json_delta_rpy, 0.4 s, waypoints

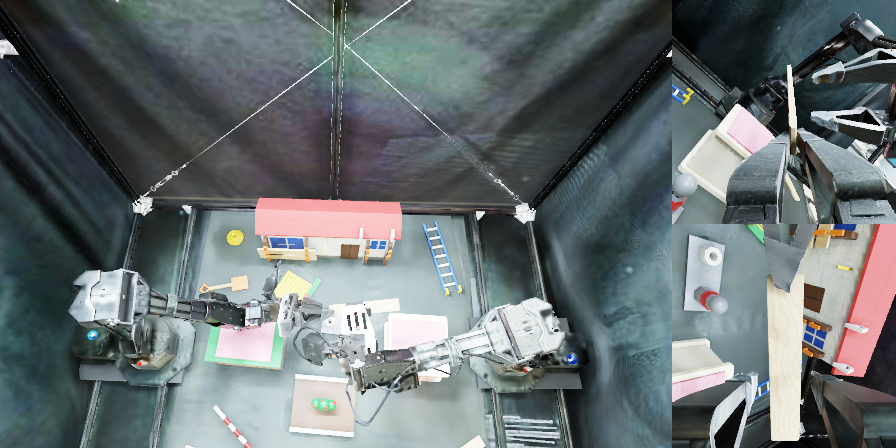R 30 -66 265, 66 -5 -75, 74 16 65, 37. L 47 3 228, 8 -99 14, -67 5 74, 5. Camera -216 4 1238, 43 -1 -90, 2 -100 2

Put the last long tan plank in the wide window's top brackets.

{"right": {"position": {"x": -17.5, "y": 0.9, "z": 18.3}, "rotation": {"roll": -1.1, "pitch": -0.2, "yaw": -0.6}, "grip": 0.59}, "left": {"rotation": {"roll": 0.0, "pitch": 0.1, "yaw": 0.0}, "grip": 0.00}}
